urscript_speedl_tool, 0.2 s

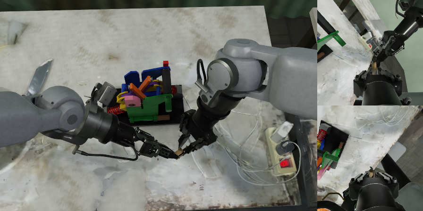R 59 799 185, -30 90 -31, 57 -8 -81, 17. L 39 802 174, 83 51 -22, 32 -76 -57, 16. Camera 996, 0 94 35, 100 0 0

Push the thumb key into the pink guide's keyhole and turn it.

speedl(in_tool([0.003, 0.001, -0.001, 0.01, 0.00, 0.01]), a=5) # right
rq_move(171) # right
speedl(in_tool([0.000, 0.006, -0.001, -0.02, 0.01, -0.01]), a=5) # left
rq_move(255) # left
